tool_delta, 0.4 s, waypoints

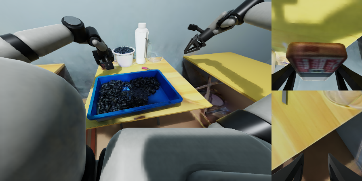R 337 177 545, -52 82 22, 40 0 92, 37. L -204 238 485, -23 89 39, -86 0 -51, 57. Base. Camera 806, 0 71 70, 100 0 0

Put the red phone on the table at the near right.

R500500500500500500502 L583414430508499515459 B500500500
